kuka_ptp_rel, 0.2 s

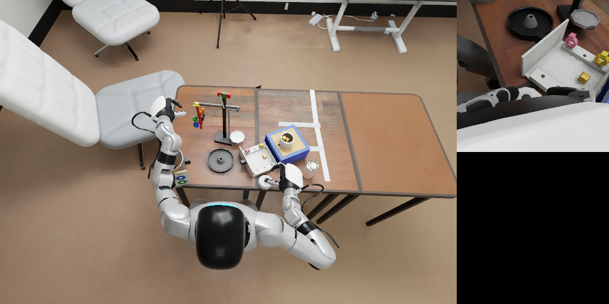R joints 46 -68 4 -47 11 35 -20, 272 -189 80, 36 69 -63, 91 -41 6, 35, tips -20 110 171, -21 157 175, -20 111 95, -39 113 88, -57 125 83. L joints -44 32 -14 12 30 62 -33, 495 195 228, 47 -61 -64, 81 58 5, 23, tips 5 117 169, 5 152 171, 13 112 98, 34 115 95, 53 125 92. Camera -173 -20 1067, 49 1 -87, 4 -100 0

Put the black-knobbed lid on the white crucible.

R: PTP_REL {A1 -0.92, A2 0.71, A3 2.10, A4 1.12, A5 -0.58, A6 -0.25, A7 -0.51}
R: GRIP(33.8)
L: GRIP(25.5)
